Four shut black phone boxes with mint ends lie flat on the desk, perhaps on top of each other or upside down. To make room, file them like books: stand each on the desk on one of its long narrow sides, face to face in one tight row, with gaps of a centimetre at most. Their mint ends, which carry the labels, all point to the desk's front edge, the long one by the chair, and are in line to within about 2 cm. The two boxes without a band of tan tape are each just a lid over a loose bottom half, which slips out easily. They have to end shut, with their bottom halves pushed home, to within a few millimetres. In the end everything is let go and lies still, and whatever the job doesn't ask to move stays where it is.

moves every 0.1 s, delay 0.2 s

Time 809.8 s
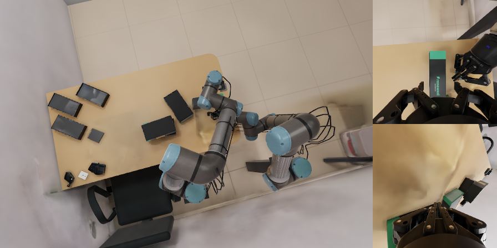C580 R528848334425561523436439454006 L527832355500600497517497401087

hold
hold
hold
hold
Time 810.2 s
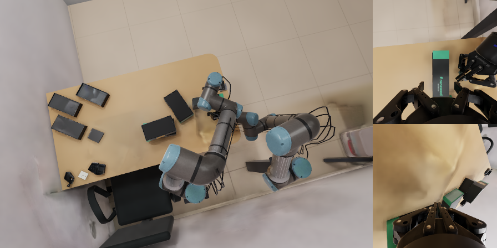C580 R528848334425561523436439454006 L526832356500600500517500401087

hold
R498499497 L501503497500499499488
R496498494 L502507494500498499488
R485493478500498500494 L502518493500498499488
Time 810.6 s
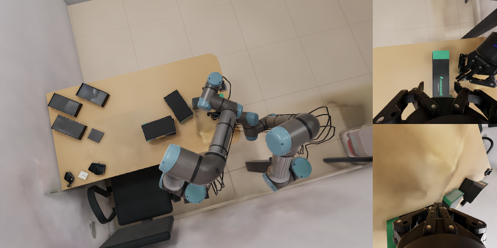C580 R528848334425561523436439454006 L526832356500600500517500401087

R475488463500497500514 L502528494
R459482443500496500500 L502529496500498500493
R447477427500495500500 L501529497
R434473420500494500505 L501521498500499500460
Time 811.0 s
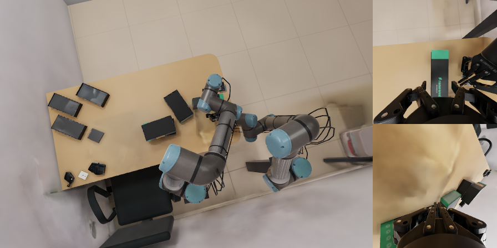C580 R524846328424562522437439453002 L527836355500600500518500402075

R426471417500494500495 L500513499500500500460
R417469422500493500486 L500507499500500500460
R411468427500493501486 L500504500
R404468436500493501500 L500499500499500500460
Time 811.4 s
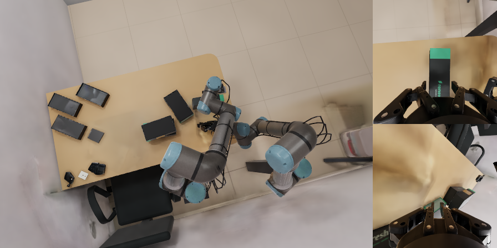C580 R508840310424562518439439450011 L527840354500600500519500402067

R398467444500493501500 L500496500499500500460
R393469454500493500500 L500478500499500500460
R389469461500494500500 L500460500500500500460
R397473470500494500494 L494449500500502500460
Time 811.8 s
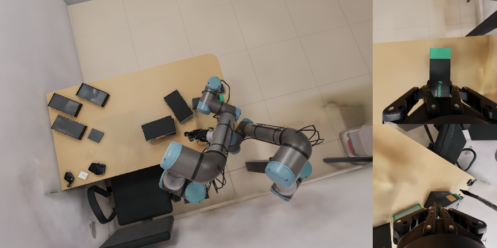C580 R484832296422561514442439446007 L527840354500600500519500402052

R407476476500495500514 L488444500500505500490
R431483483500496500500 L466456499500512500490
R452488489 L446469499500520500490
R471493494500499500505 L422482498500528500490
